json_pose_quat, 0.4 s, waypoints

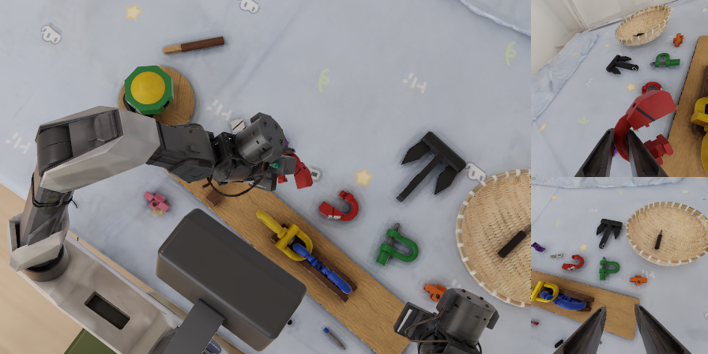R 282 -283 194, 33 9 -94, 17 -98 -3, 34. L 382 62 152, 52 -35 -78, -82 -44 -35, 15. Camera 167 -38 1190, 15 11 -98, 58 -82 0
{"right": {"position": [0.282, -0.283, 0.194], "rotation": [0.031, -0.982, -0.081, -0.169], "gripper": 0.034}, "left": {"position": [0.382, 0.062, 0.152], "rotation": [0.002, -0.782, 0.527, -0.333], "gripper": 0.015}}

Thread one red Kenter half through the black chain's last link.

{"right": {"position": [0.279, -0.295, 0.189], "rotation": [0.014, -0.983, -0.063, -0.173], "gripper": 0.035}, "left": {"position": [0.401, 0.128, 0.123], "rotation": [-0.032, -0.917, 0.320, -0.235], "gripper": 0.000}}
